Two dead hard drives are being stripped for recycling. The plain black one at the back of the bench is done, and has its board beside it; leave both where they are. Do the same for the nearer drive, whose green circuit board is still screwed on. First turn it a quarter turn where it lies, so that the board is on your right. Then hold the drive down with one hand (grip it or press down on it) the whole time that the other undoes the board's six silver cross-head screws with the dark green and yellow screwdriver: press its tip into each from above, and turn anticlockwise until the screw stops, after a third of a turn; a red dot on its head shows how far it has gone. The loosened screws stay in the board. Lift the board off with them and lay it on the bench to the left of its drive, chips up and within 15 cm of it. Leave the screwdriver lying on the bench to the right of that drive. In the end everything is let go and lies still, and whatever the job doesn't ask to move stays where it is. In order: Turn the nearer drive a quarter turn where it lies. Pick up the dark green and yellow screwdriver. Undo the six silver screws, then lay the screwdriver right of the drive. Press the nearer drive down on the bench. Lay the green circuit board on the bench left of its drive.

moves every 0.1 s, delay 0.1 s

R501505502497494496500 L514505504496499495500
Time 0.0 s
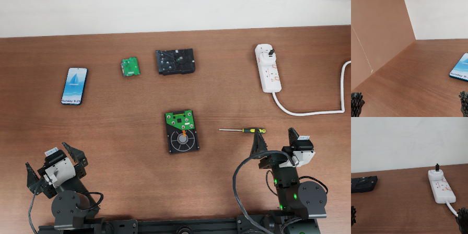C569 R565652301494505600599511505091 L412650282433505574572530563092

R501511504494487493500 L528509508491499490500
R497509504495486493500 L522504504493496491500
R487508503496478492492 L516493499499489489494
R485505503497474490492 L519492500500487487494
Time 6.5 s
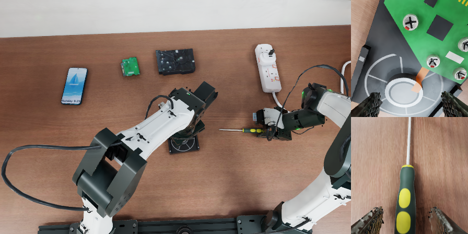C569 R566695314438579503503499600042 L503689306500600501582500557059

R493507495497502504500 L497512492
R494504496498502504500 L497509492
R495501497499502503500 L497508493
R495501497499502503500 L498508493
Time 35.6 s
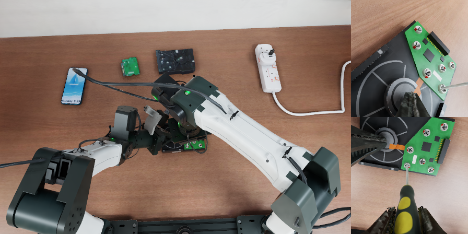C569 R507665298502600499593499536019 L494689306581555523554448434000

R503531494488409495490 L486527494492494510500
R503531493488409495490 L486527494492494510500
R501511495495434498490 L486527494492494510500
R499492497501459501490 L486527494492494510500
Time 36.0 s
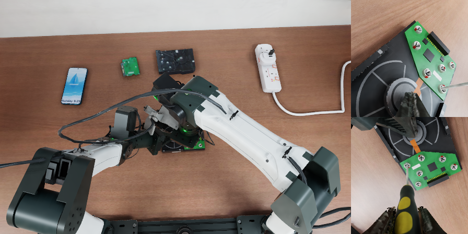C569 R507665299502600500535499594019 L494689306581555523554448434000

R500481495504478504490 L486527494493494510500
R501470495506489507490 L486527495493494510500
R500474495505504506490 L486527494492494510500
R498485495503517504490 L486527494492494510500
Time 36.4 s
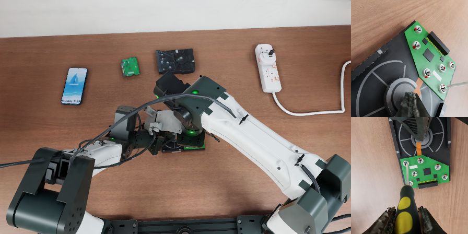C569 R507660299498600505512495599019 L494689306581555523554448434000

R498496499500542504490 L486527494493494510500
R499500502498562505490 L486527494492494510500
R499501506497576508490 L486527494492494510500
R499501510496583509490 L486527494492494510500
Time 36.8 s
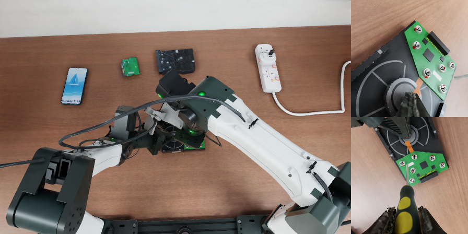C569 R508657300497600508549494587019 L494689306581555523554448434000

R497502513494586509490 L486527494493494510500
R496502516493588509490 L486527494493494510500
R492506513491588507490 L486527494492494510500
R489509508490588506490 L486527494492494510500
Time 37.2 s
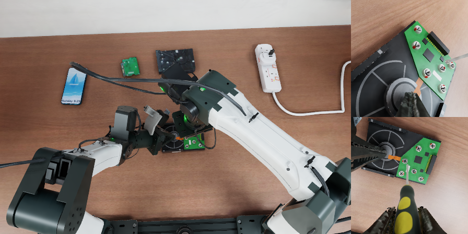C569 R509657303498600509597500524019 L494689306581555523554448434000

R489510504492564505490 L486527494492494510500
R490509501494540504490 L486527494493494510500
R493506500496521503490 L486527494493494510500
R494505499496511502490 L486527494492494510500
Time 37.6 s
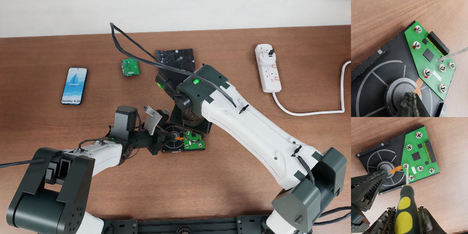C569 R508659304499600506594503466019 L494689306581555523554448434000

R494505499496506502490 L486527494492494510500
R494505500496504501490 L486527495493494510500
R494505500496502501490 L486527494493494510500
R494504500497502501490 L486527494492494510500
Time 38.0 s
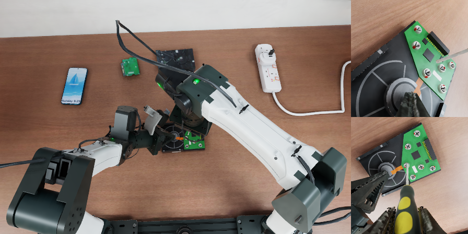C569 R508660304499600505592503460019 L494689306581555523554448434000

R495503500497501501490 L486527494492494510500
R496500500 L486527494492494510500
R497499501 L486527494493494510500
L486527494493494510500
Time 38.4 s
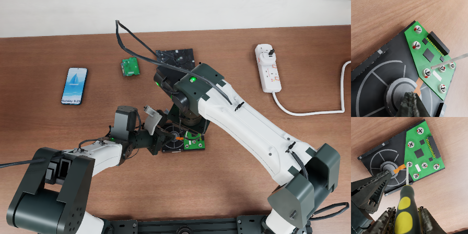C569 R506661304498600503591503459019 L494689306581555523554448434000

L486527494492494510500
L486527494492494510500
L486527494492494510500
R501502500 L486527494493494510500
R501505500500500499490 L486527494493494510500
R501508500498500498490 L486527494492494510500
R502512499497500497490 L486527494492494510500
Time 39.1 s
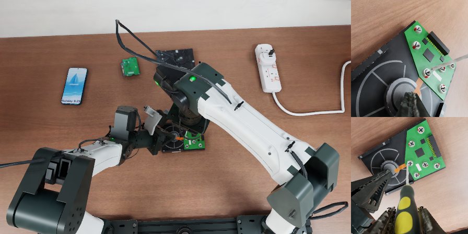C569 R506661304498600502591503459019 L494689306581555523554448434000

R501515500497500496490 L486527495493494510500
R501514500497500497490 L486527494493494510500
R501513499497500497490 L486527494492494510500
R501513499497500497490 L486527494492494510500
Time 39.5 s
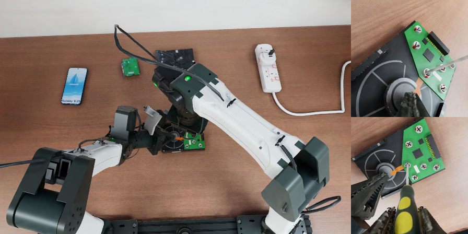C569 R506664304501600499591499459019 L494689306581555523554448434000

R501515499497520496490 L486527494493494510500
R501519499497540495490 L486527494493494510500
R504525496496556492490 L486527494492494510500
R506531493495564490490 L486527494492494510500
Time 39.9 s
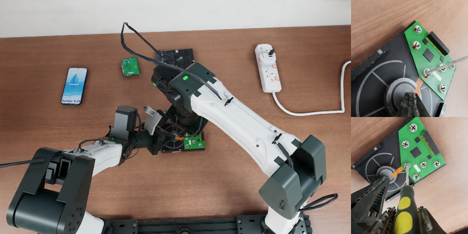C569 R506665304501600498581498441019 L494689306581555523554448434000

R507530493495548491490 L486527494492494510500
R508530493494530491490 L486527494493494510500
R508530493494516492490 L486527494493494510500
R508530493494508492490 L486527494492494510500
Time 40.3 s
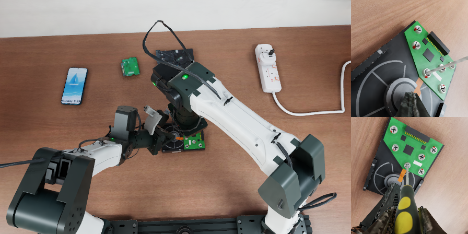C569 R505665304501600498548498412019 L494689306581555523554448434000

R508530493493504492490 L486527494492494510500
R509530493493502492490 L486527494492494510500
R508530493493502492490 L486527494492494510500
R508530493493501492490 L486527494493494510500
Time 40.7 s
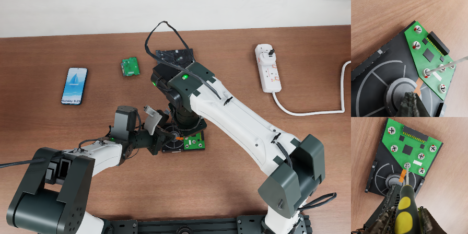C569 R505665304501600498544498410019 L494689306581555523554448434000

R508530493492476493490 L486527495493494510500
R509530493492451494490 L486527494492493510500
R509530493491430495490 L486527494492494510500
R509530493490418496490 L486527494492494510500
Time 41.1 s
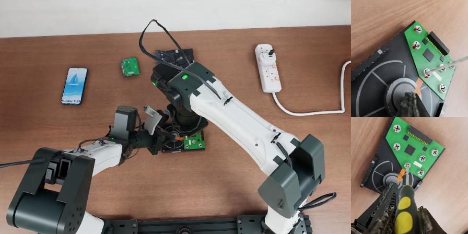C569 R505665304501600498563497423019 L494689306581555523554448434000

R508530493490413496490 L486527494493494510500
R508530493490410496490 L486527494492494510500
R507530493490409497490 L486527494492494510500
R506530493490408497490 L486527495493494510500
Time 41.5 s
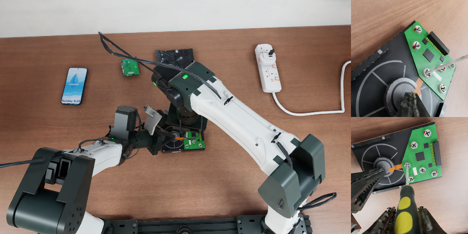C569 R506665305502600498600498492019 L494689306581555523554448434000

R506530493489408497490 L486527495493494510500
R506530493489408497490 L486527494492494510500
R505530493489408497490 L486527494492494510500
R505530492489408497490 L486527495493494510500
